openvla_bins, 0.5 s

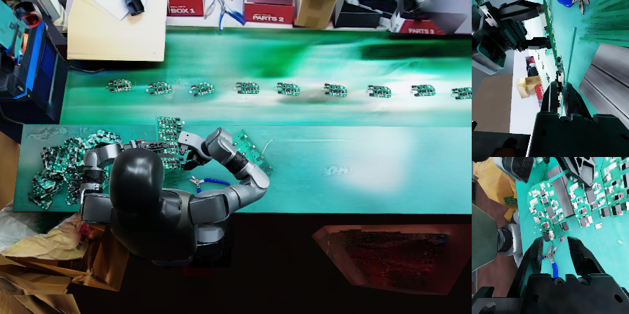R -153 21 1342, -64 41 65, 17 -75 64, 36. L -226 -30 1362, 89 -15 44, -36 37 86, 7. Camera 1360, 0 -30 -95

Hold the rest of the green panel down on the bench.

132 127 119 142 129 135 0 128 128 128 128 128 128 0
